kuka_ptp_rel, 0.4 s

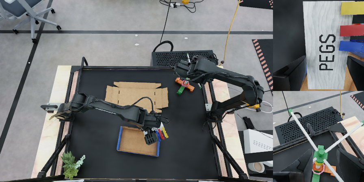R joints -23 80 77 -87 48 90, 205 -308 249, 68 -30 -67, -40 -92 0, 31. L joints -11 126 110 -48 -1 -31, -107 -60 110, -8 -41 -91, -93 -29 21, 54. Camera -294 19 1025, 42 0 -91, 1 -100 0

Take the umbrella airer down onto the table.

R: GRIP(32.1)
L: PTP_REL {A1 -4.40, A2 5.13, A3 12.04, A4 -15.84, A5 -1.08, A6 14.41}
L: GRIP(11.6)
